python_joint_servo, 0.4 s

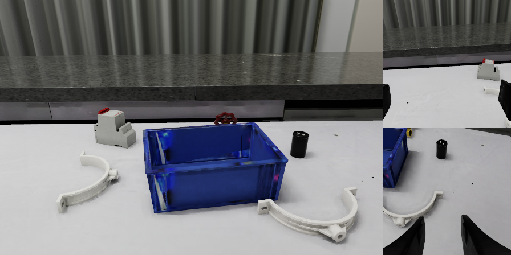R joints 9 26 -9 3 22 -7, 197 -270 130, 83 12 -54, 19 -98 8, 30. L joints -1 1 3 -5 7 6, 187 294 193, 100 -1 -9, -2 -100 -5, 100. Camera -11 -19 252, 92 -1 -38, -1 -100 -1
right.servo_j([0.150, 0.455, -0.165, 0.051, 0.391, -0.122])
right.gripper.move(0.030)
left.servo_j([-0.018, 0.022, 0.050, -0.088, 0.125, 0.112])
left.gripper.move(0.100)

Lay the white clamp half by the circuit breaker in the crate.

right.servo_j([0.340, 1.038, -0.480, 0.068, 0.566, -0.334])
